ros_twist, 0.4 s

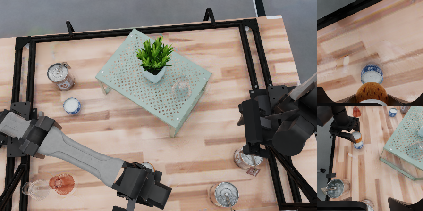R -118 -257 250, 3 65 -76, 100 -5 -1, 74. L -177 17 90, 3 -6 -100, 32 94 -5, 60. Camera -267 -17 993, 32 -2 -95, -5 -100 0

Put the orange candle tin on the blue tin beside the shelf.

right_twist: {linear: {x: 0.000, y: 0.000, z: 0.000}, angular: {x: 0.00, y: 0.00, z: 0.00}}
right_gripper: {position: 0.074}
left_twist: {linear: {x: -0.003, y: -0.007, z: -0.034}, angular: {x: -0.01, y: 0.01, z: -0.01}}
left_gripper: {position: 0.054}
